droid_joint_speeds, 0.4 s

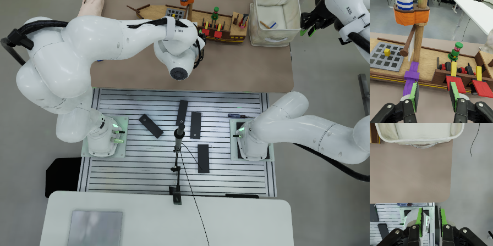R joints 40 -48 -39 -129 -28 86 13, 349 -520 282, 0 1 -100, 0 -100 -1, 29. L joints -90 6 34 -130 103 141 -145, 440 -64 139, 90 -18 -40, -10 -97 22, 53. Camera -240 -26 1003, 25 0 -97, 3 -100 1

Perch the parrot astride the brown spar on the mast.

[0.00, 0.00, 0.00, 0.00, 0.00, 0.00, 0.00, 0.67, 0.36, -0.81, 0.24, -0.59, -0.48, 0.44, 0.79, 0.39]
